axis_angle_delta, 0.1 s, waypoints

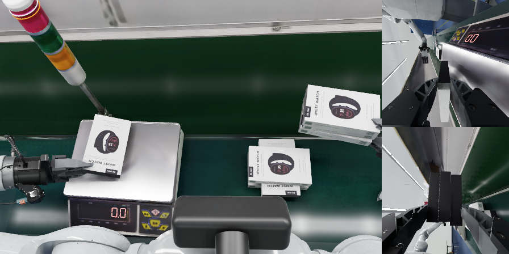R 332 -338 199, 56 83 1, 0 0 -100, 65. L 254 343 158, 19 -92 -34, -7 33 -94, 22. Camera -3 9 907, 44 9 -89, 4 -100 -8

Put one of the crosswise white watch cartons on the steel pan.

right position: 0.0 0.0 0.0; rotation: -0.04 0.11 0.99 0.9; gripper: 2.5
left position: 0.0 -0.1 0.1; rotation: 0.50 0.52 -0.70 0.1; gripper: 0.0
